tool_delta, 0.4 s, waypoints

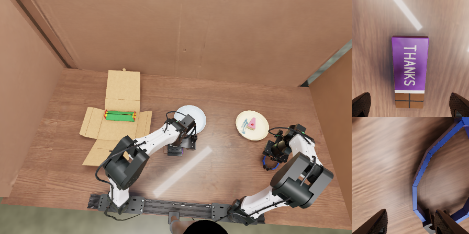R 480 876 218, 0 100 -1, 85 0 -52, 43. L 15 870 258, 2 100 0, -3 0 -100, 70. Camera 932, 2 90 44, 100 -2 0

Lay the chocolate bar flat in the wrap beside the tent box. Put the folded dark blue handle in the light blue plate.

R501502512500501500495 L498498516500500500499
